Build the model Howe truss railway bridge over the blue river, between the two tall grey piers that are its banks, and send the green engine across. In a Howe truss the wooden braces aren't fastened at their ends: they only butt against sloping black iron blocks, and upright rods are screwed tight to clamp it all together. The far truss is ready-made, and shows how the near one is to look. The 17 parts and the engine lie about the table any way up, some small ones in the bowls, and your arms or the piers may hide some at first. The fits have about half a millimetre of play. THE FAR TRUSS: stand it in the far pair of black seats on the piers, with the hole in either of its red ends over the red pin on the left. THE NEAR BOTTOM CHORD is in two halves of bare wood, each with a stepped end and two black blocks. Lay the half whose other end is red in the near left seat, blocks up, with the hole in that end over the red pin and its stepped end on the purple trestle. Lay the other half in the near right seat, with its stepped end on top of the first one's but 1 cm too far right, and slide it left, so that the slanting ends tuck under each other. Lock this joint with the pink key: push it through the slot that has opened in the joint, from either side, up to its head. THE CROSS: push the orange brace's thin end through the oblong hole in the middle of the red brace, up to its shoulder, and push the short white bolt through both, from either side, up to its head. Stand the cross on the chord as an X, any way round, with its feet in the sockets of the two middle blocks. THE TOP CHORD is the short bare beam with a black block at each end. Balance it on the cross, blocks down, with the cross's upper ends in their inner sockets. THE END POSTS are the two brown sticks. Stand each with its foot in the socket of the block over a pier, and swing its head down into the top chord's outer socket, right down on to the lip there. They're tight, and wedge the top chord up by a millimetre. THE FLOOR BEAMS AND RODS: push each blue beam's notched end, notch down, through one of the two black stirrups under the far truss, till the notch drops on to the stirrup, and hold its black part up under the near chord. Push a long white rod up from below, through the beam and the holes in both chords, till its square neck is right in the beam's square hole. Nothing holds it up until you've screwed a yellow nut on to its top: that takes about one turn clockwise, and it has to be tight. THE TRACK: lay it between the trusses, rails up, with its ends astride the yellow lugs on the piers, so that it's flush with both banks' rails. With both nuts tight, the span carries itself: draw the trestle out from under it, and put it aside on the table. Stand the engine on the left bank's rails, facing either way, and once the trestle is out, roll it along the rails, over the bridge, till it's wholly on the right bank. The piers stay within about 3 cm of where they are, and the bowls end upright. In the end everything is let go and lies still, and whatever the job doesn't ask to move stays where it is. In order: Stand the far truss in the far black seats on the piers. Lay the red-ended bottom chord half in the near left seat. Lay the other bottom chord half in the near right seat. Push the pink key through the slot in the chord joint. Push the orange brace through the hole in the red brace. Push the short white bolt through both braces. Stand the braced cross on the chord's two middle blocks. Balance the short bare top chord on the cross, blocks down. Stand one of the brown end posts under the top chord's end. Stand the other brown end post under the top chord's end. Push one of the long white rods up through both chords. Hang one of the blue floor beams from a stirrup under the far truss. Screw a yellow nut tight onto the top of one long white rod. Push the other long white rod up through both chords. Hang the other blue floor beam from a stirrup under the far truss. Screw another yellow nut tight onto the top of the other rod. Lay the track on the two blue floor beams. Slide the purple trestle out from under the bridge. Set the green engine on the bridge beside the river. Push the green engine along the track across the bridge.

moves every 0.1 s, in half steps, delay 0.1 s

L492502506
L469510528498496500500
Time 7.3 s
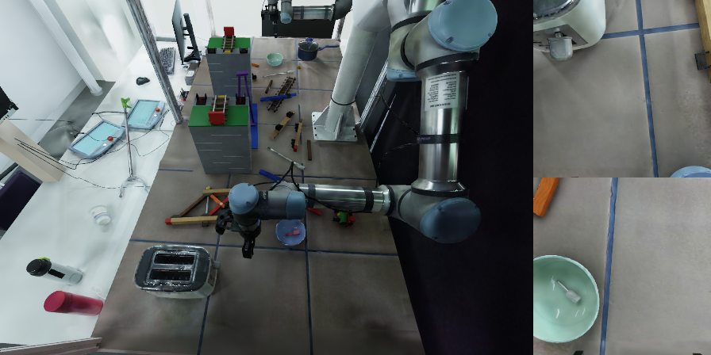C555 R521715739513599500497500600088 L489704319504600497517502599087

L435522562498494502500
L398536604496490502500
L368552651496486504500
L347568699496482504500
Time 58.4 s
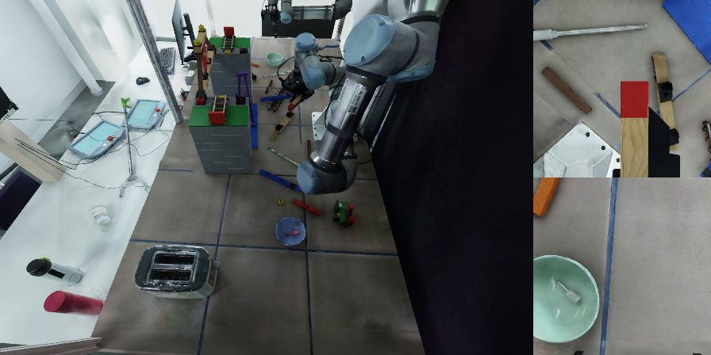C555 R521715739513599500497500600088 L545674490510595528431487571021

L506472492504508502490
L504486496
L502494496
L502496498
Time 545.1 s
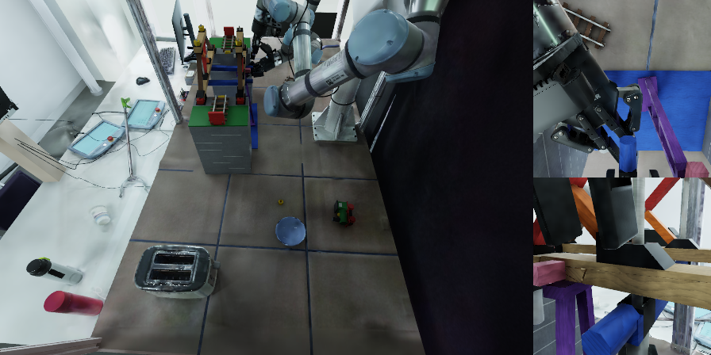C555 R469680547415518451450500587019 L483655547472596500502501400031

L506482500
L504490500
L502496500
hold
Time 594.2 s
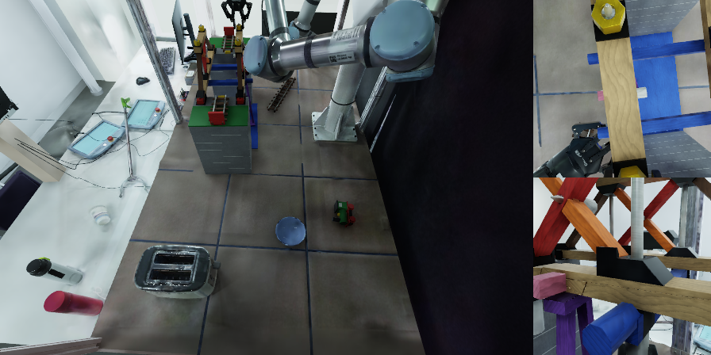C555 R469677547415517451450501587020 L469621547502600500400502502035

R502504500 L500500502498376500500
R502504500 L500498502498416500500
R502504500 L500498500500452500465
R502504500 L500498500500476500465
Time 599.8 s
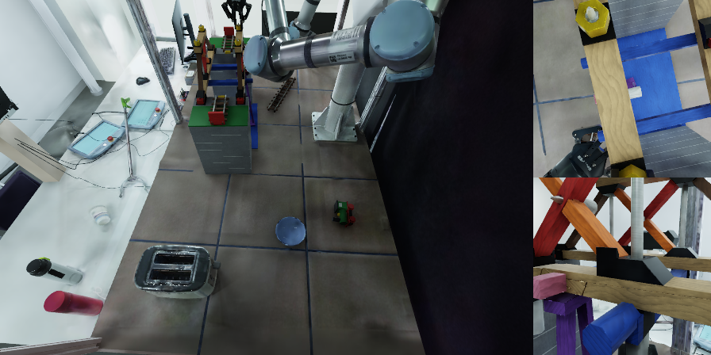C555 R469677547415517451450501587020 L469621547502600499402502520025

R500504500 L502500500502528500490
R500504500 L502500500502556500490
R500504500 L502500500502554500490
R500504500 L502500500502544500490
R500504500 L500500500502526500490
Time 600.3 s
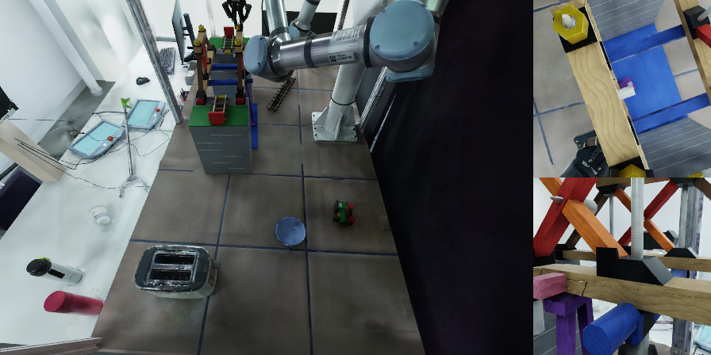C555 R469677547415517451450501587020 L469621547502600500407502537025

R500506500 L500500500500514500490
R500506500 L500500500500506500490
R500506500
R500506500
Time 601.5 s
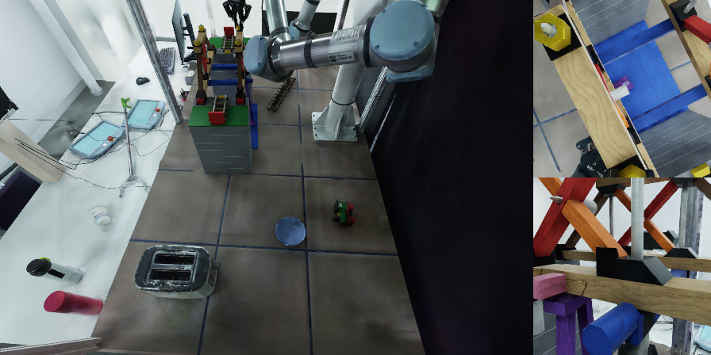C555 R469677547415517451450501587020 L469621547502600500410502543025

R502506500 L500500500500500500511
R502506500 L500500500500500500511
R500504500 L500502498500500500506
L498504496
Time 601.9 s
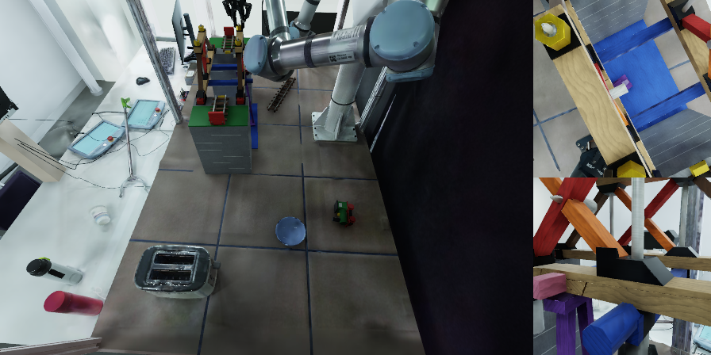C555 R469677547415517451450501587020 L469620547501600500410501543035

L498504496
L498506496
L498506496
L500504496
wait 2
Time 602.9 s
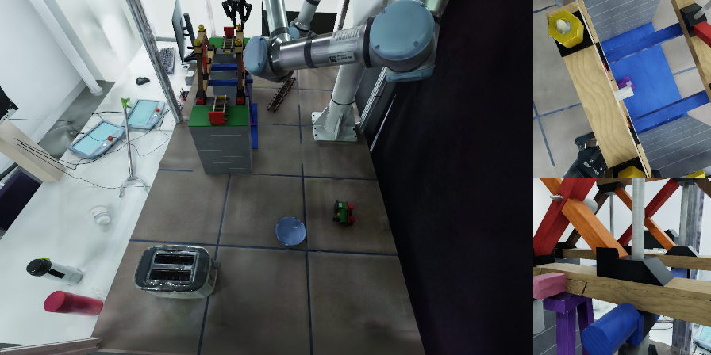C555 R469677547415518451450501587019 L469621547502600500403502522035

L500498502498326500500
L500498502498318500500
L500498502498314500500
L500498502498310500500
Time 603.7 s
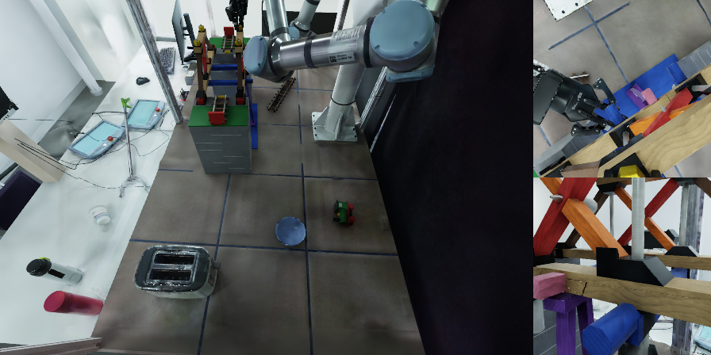C555 R469677547415518451450501587020 L469621547502600500462500407035

L498498502496288500500
L498498502496284500500
L498498502496280500500
L498498502496276500500
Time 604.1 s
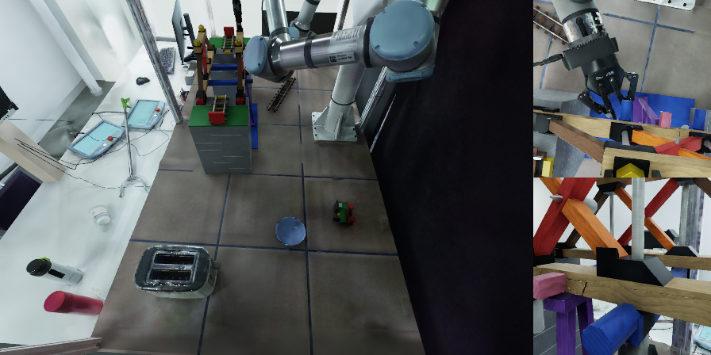C555 R469677547415518451450501587020 L469621547502600500532499405035

L500496502498318500500
L500496502498358500500
L500496502500400500500
L500496502500438500500
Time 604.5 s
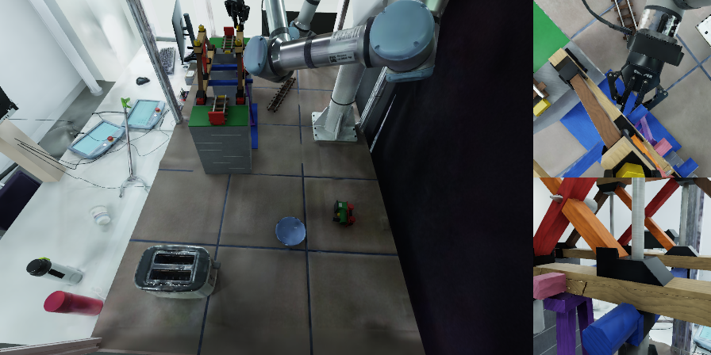C555 R469677547415518451450501587020 L469621547502600500579498439035

L500496502500468500500
L498498500500484500500
L498498500500492500500
hold
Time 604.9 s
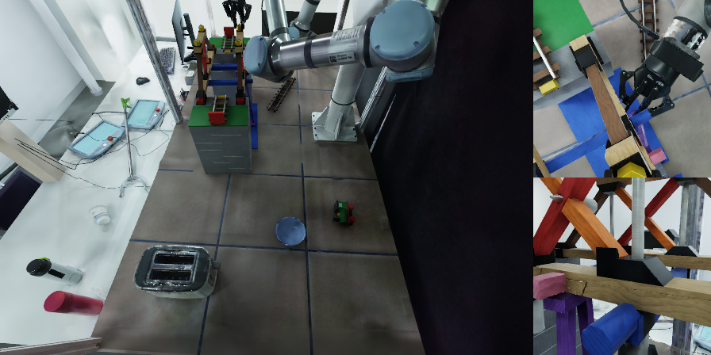C555 R469677547415518451450501587020 L469621547502600500590498456035

hold
hold
hold
hold
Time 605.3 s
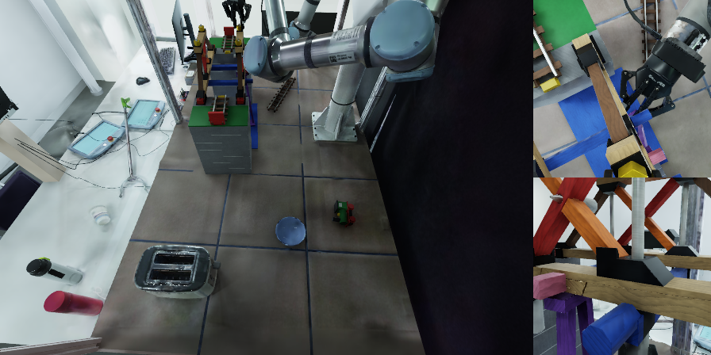C555 R469677547415518451450501587020 L469621547502600500590498457035

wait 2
L502500504
L504500504
L504502504
L504502504
L504502504
L504502504500500500465
L504504504500500500465
L502502502500500500465
hold
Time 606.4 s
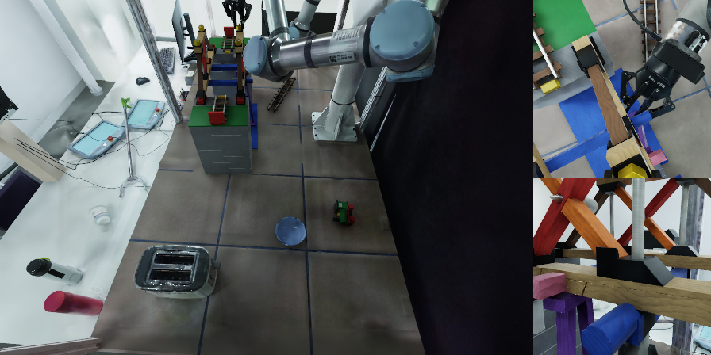C555 R469678547415518451450501587020 L469621547502600500590498457025

L500500500500500500475
L500500500500502500475
L500500500500502500475
hold
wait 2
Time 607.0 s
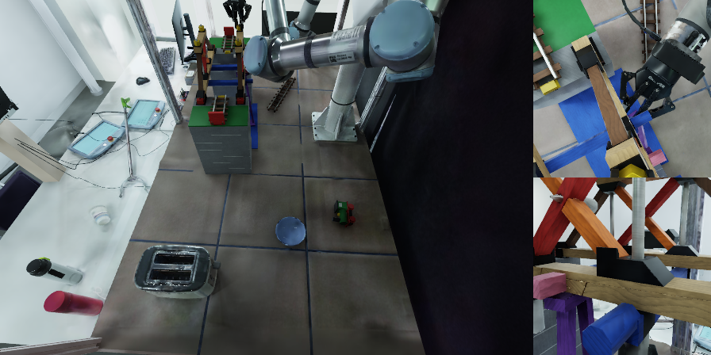C555 R469678547415518451450501587020 L469621547502600500590498457024

hold
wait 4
L500500500500544500490
L500502500502590500490
L500502500502588500490
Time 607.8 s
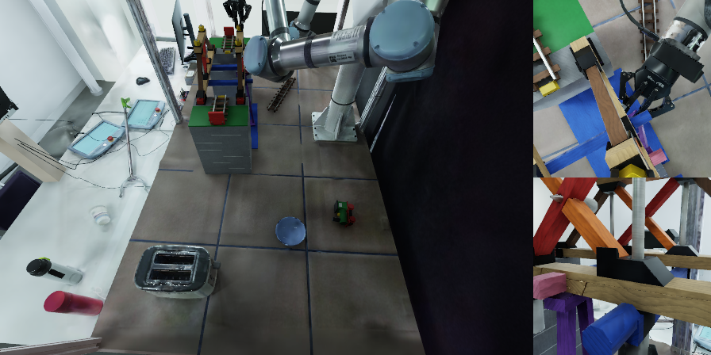C555 R469678547415518451450500587020 L469621547502600500586498449024

L500500500502570500490
L498500498500544500490
L498500498500522500490
L498500498500510500490
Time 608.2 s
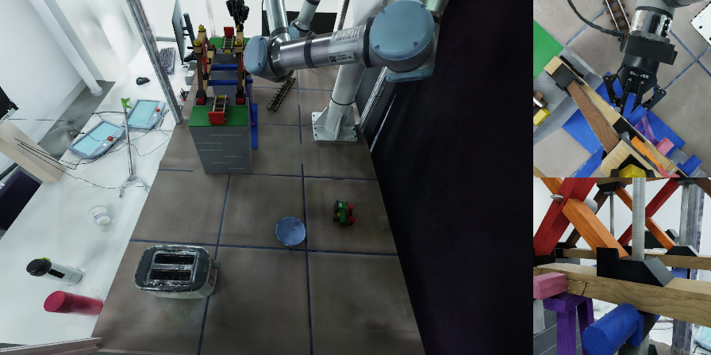C555 R469678547415518451450501587019 L470621547502600500569498427025

L498500498500550500490
L498502498502594500490
L498502498502588500490
L498502498502570500490
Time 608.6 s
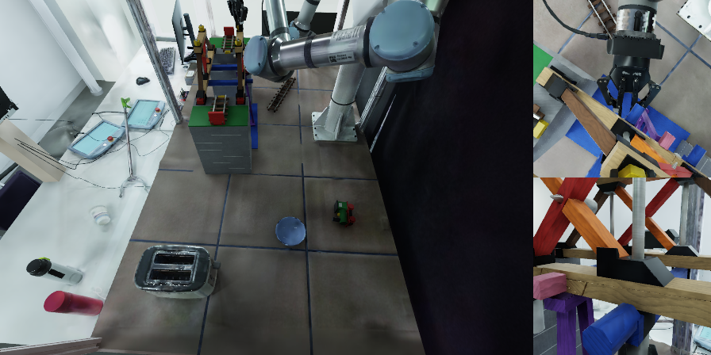C555 R469678547415518451450501587019 L470621547502600500553499416026

L498502498500542500474
L498500498500520500473
L498500498500508500473
hold
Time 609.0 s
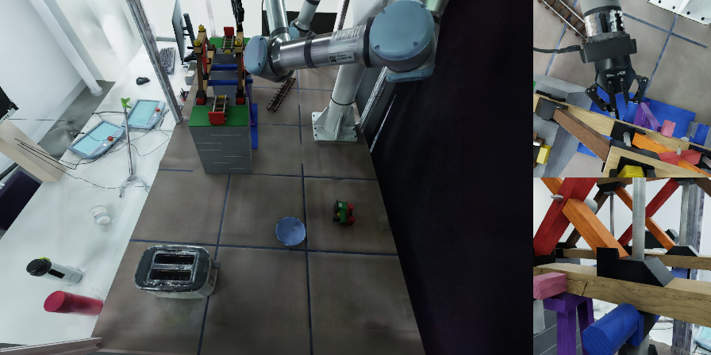C555 R469678547415518451450501587019 L470621547502600500532499405027

hold
hold
hold
R500500500498502500514 L498500498500496500515
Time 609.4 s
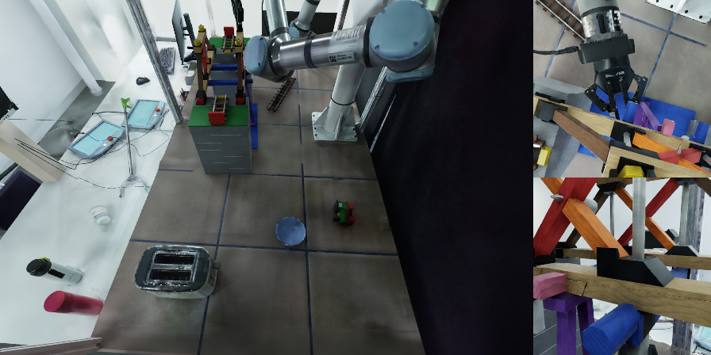C555 R469678547415518451450501587019 L470621547502600500530499405027

R500500500498502500513 L498500498500496502515
R500500500498502500513 L500500498500498502515
R500500500500502500512 L500500498500498500515
R500500500500500500512 L500500500500500500512
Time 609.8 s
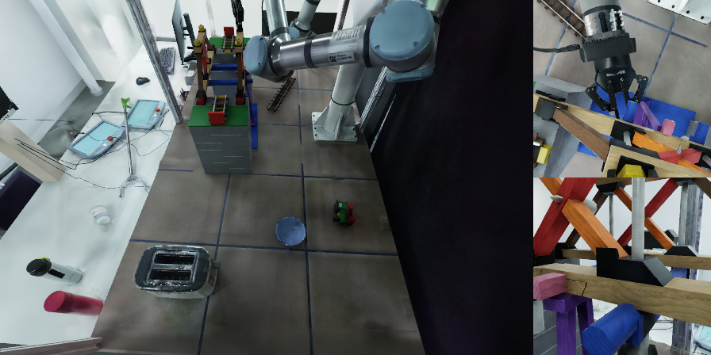C555 R469677547414517451451501587026 L469621547502600500532499405036

hold
R502500496
R502500496
hold
hold
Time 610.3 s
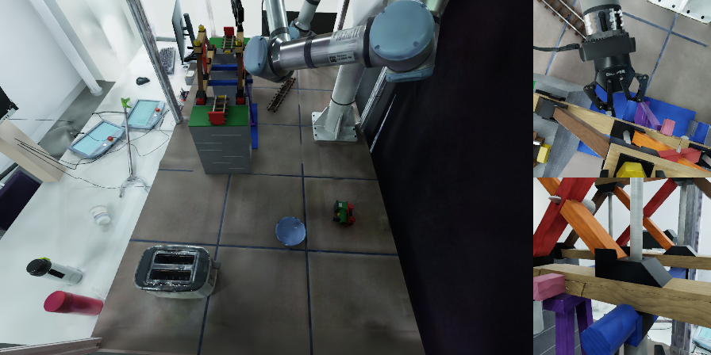C555 R469678547415518451451501587032 L469621547502600500532499405042

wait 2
R500508500 L500490500
R500514502 L500480500
R500520502 L500472500
R500518504 L500476500
R500514504 L500482500
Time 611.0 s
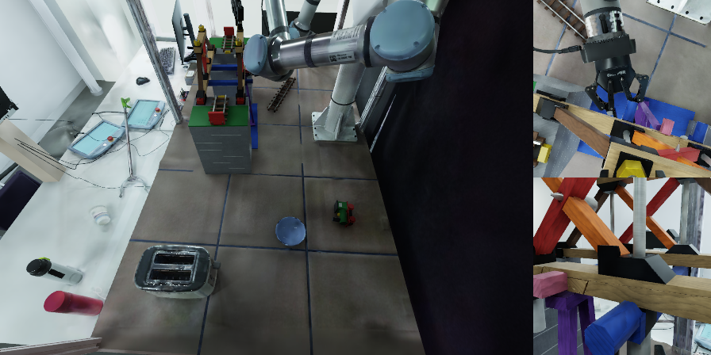C555 R470678547415517451450501587032 L469620547502600500532499405042

R500510504 L500490500
R500506504 L500494500
R500504504
hold
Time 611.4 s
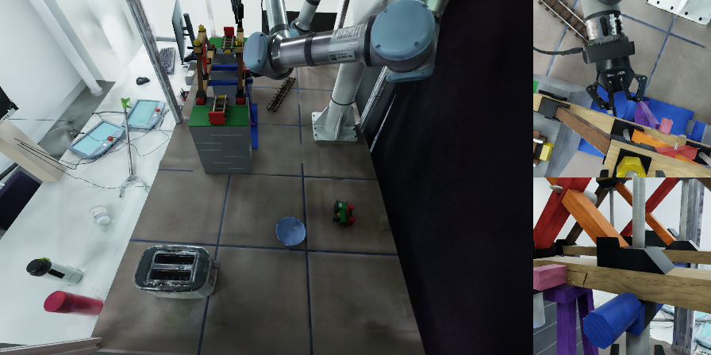C555 R470680547415517451450501587032 L469618547502600500532499405042

hold
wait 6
R500510498 L500500500500492500500
R502520498 L500498500500484500500
R502524498 L500498500500484500500
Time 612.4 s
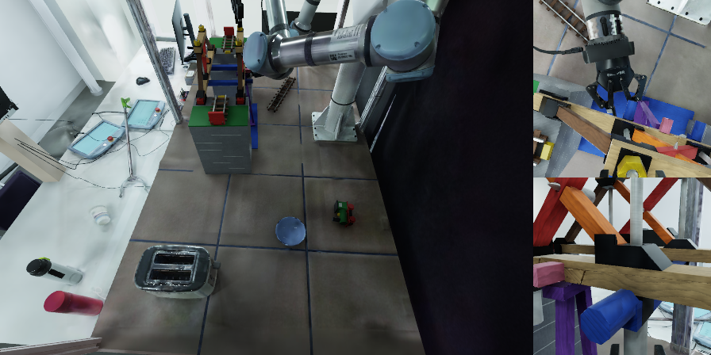C555 R470680547415517451450501587032 L469618547502600500533499406042

R502532502 L500494500500476500500
R502534502 L500492500500470500500
R502536502 L500490500500466500500
R502528502 L500490500500472500500
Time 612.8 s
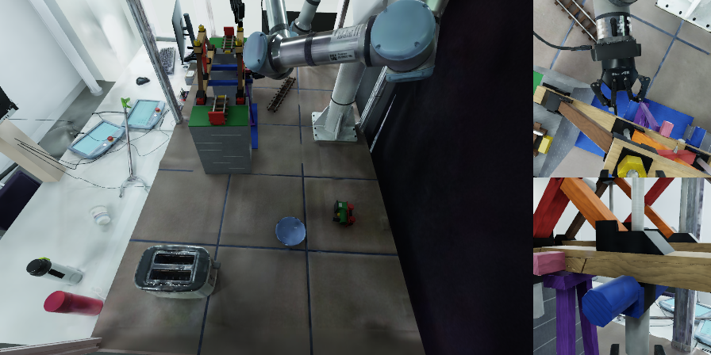C555 R470684547415517451450501587032 L469618547502600500543499410042

R502520502 L502488500498466500500
R500514502 L502486500498458500500
R500508502 L500484500498448500500
R500506502 L500482500498442500500
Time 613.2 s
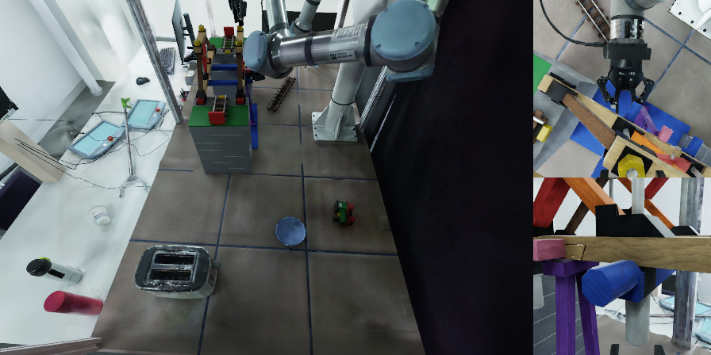C555 R470686547415517451450501587032 L469617547502600500556499417042

R500504500 L500480500498442500500
L500478500500446500500
L500478500500452500500
L500482500500464500500
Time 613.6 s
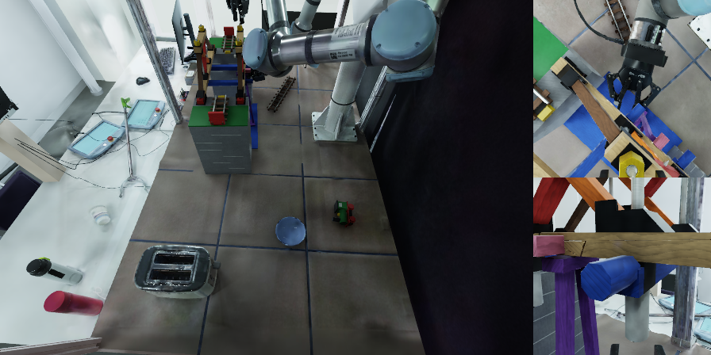C555 R470686547415517451450501587032 L469615547502600500574498433042

L500484500500468500500
L500484500500470500500
L500484500500472500500
L500484500500472500500
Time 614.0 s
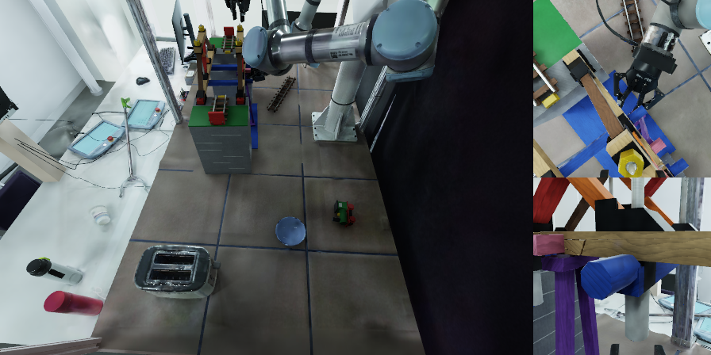C555 R470687547415517451450501587032 L469613547502600500582499442042

L500486500500476500500
L500486500498478500500
L500488500498480500500
L500488500498480500500
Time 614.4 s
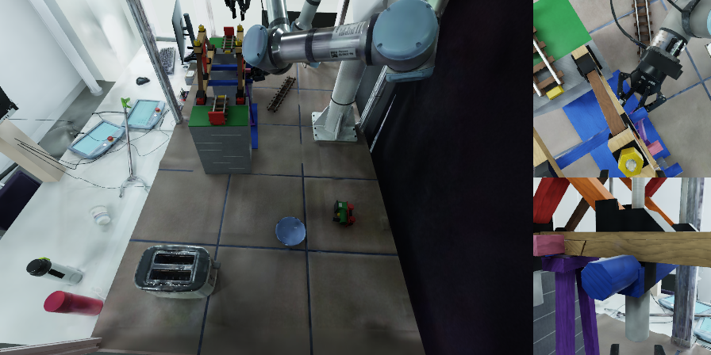C555 R470686547415517451450501587032 L470611547502600500588498452042

L498488500500480500500
L498488500500482500500
L498488500500482500500
L500488500500482500500
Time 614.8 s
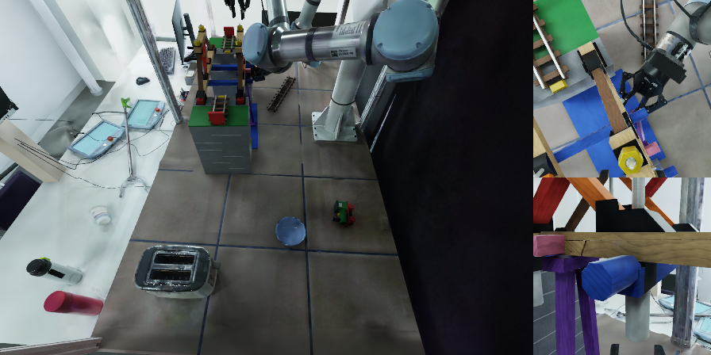C555 R470686547415517451450501587032 L469610547502600500591498459042

L500488500500482500500
L500488500500482500500
L500488500500482500500
L500488500500482500500
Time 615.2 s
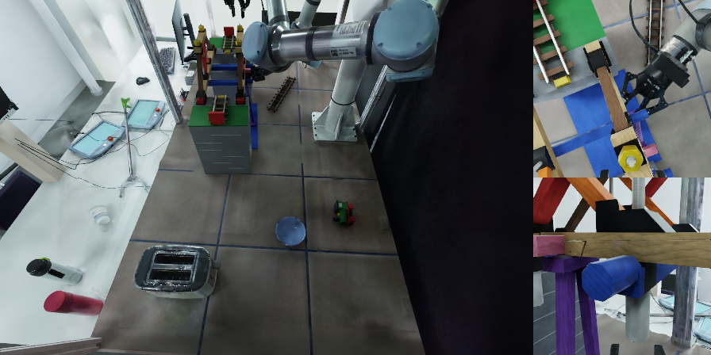C555 R470686547415517451450501587032 L469610547502600500594498465042

L500490500500486500500
L500492500500490500500
L500494500
L500496500
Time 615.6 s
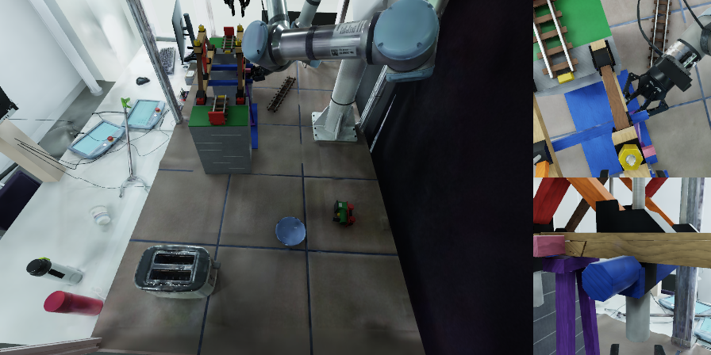C555 R470686547415517451450501587032 L469609547502600500596498471042

hold
hold
hold
hold
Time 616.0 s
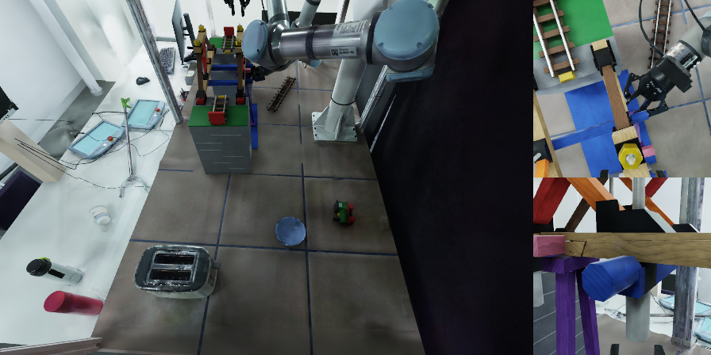C555 R470686547415517451450501587032 L469608547502600500596498472042

hold
R509502512
R536506542
R575504586
R617498632
R650480672
R669456701
